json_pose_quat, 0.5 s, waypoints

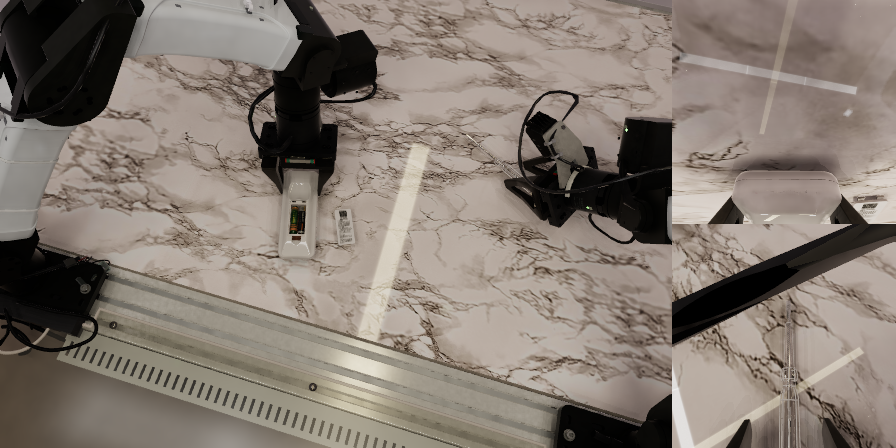R 340 -210 19, 37 67 -64, 87 -49 -1, 43. L 231 95 15, -33 -10 -94, 24 -97 2, 51. Camera -101 -39 701, 39 9 -92, 28 -96 2
{"right": {"position": [0.340, -0.210, 0.019], "rotation": [0.218, -0.781, -0.458, -0.365], "gripper": 0.043}, "left": {"position": [0.231, 0.095, 0.015], "rotation": [0.030, 0.977, 0.119, -0.173], "gripper": 0.051}}

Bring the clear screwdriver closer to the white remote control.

{"right": {"position": [0.341, -0.214, 0.012], "rotation": [0.211, -0.792, -0.447, -0.360], "gripper": 0.000}, "left": {"position": [0.227, 0.101, 0.010], "rotation": [0.013, 0.978, 0.113, -0.176], "gripper": 0.030}}
